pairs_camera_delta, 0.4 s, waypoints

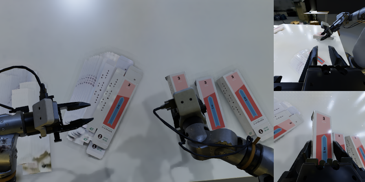R 121 24 870, -9 -52 85, 95 -30 -8, 51. L -110 48 739, 94 -18 29, 25 94 -23, 27. Camera 916, 0 -25 -97

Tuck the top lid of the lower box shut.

R: position x=+0 y=+11 z=+5 rotation rx=-3.3 ry=+1.8 rz=+4.4 grip=-13 | L: position x=+0 y=+0 z=+0 rotation rx=+0.1 ry=+0.0 rz=-0.1 grip=-1
